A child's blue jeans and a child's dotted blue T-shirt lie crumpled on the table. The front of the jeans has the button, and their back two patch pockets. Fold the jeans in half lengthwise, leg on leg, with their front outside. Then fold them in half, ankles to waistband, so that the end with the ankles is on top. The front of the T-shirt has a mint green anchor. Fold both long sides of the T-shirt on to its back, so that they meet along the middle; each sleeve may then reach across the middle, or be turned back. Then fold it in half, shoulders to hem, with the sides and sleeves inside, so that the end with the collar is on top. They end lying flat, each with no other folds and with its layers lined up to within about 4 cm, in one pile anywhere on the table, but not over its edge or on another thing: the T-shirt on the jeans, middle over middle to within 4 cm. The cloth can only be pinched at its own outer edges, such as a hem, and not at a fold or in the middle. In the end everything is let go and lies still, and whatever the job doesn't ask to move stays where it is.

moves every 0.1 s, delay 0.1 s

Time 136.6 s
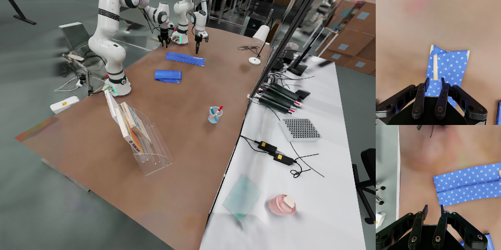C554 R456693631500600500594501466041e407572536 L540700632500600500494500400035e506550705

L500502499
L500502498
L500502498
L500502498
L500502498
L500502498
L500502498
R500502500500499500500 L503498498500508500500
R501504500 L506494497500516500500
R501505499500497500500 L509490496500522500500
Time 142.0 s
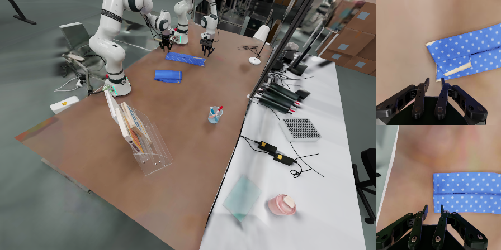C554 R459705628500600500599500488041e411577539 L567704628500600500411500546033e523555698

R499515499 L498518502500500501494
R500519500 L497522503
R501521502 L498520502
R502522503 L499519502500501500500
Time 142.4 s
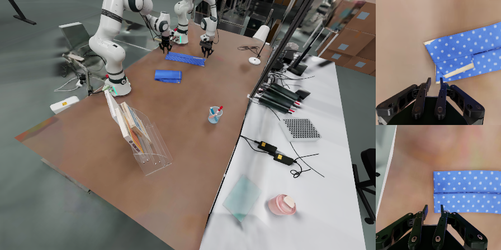C554 R458708627500600500599500488041e411578539 L567708629500600500411500546027e526557696

R502521504 L499516501
R502518504 L499513500
R502516504 L499511499
R503515504 L500510499
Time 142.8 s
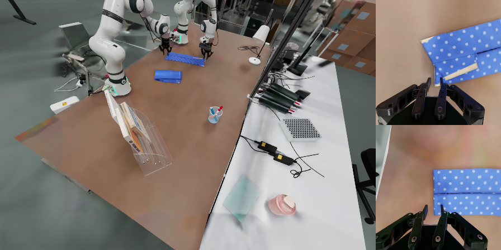C554 R458713627500600500599500488041e412579540 L566714629500600500412500547027e529559694

R503514505 L500509499
R503514505 L500508499
R503513505 L501507499
R503511505 L501505499
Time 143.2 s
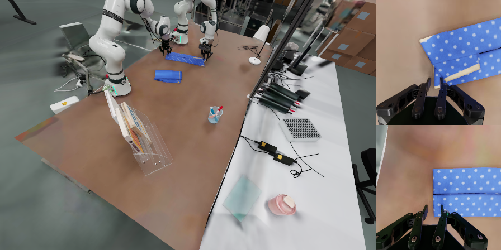C554 R458715627500600500599500488041e412580541 L566715629500600500412500547027e530560693

R503509505 L500505500
R503508505 L500505500
R503507505 L500505500
R503506505 L500505500
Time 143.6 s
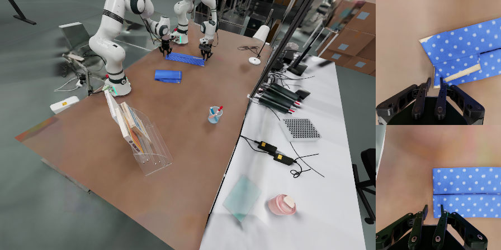C554 R458716627500600500599500488041e412581541 L566715629500600500412500547027e530560693

R503505505 L500505500
R502503504 L500505500
R501503501 L500505501
R500503499 L499505501
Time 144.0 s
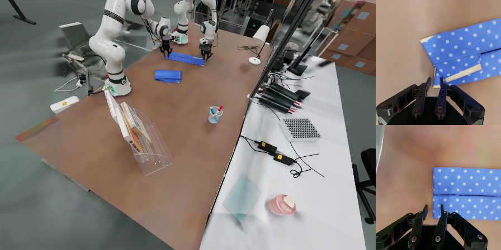C554 R459716628500600501599500488041e413582542 L567716629500600500412501547027e530560692

R499502499 L499505502
R499502499 L499505502
R499502499 L499505502
R499502499 L499505502
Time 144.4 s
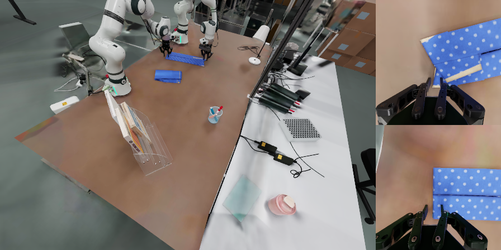C554 R459717628500600501599500488041e413582542 L567716629500600499412501547027e530560692

R499502499 L499505502
R499502499 L499505502
R500502499 L499505502
R500502499 L499505502
R499502499 L499505502
R500501499499500501460 L499503502501500501473
R500500500499500501460 L498501501501500501473
R499500499499500501463 L499502502501500501476
R495501499499500501472 L497503502501500501485
